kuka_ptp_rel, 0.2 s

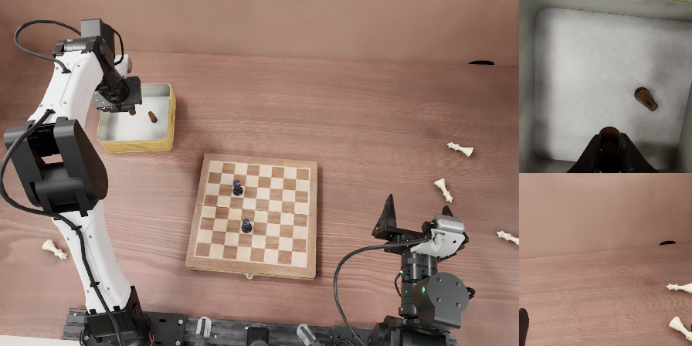R joints -8 0 1 -2 -3 3, 245 -281 188, 99 -12 -4, -12 -99 -7, 96. L joints 10 131 117 -62 0 0, 495 353 93, 22 5 -97, 21 -98 -1, 13. Camera 2 -6 809, 42 3 -90, 7 -100 0

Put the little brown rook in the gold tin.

L: PTP_REL {A1 1.01, A2 2.49, A3 0.06, A4 2.35, A5 0.23, A6 1.09}
L: GRIP(7.4)
